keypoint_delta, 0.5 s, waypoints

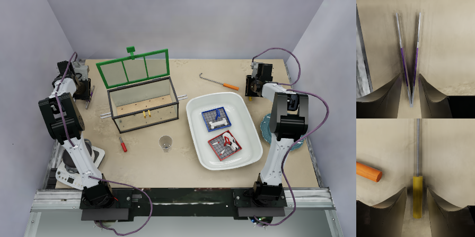R 363 958 666, 2 77 64, 100 0 -3, 31. L -450 952 629, -2 87 49, 100 2 0, 25. Camera 976, 0 88 47, 100 0 0

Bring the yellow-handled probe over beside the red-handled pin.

R500493499531502497469502499 L500496500504500500496500500
